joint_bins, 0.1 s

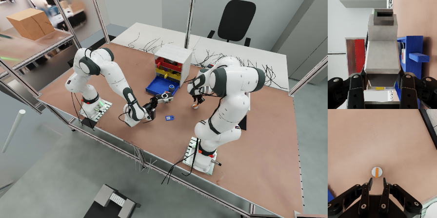R joints 23 -1 4 -152 -4 150 59, 377 -334 91, 1 -3 -100, -49 -87 2, 40. L joints -77 35 -15 -127 107 89 -70, 233 -24 131, 96 -27 -3, -3 2 -100, 43. Camera -466 -403 1069, 53 25 -81, 43 -90 0

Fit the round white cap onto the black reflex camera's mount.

128 128 128 127 129 129 128 116 128 128 128 128 128 128 128 9
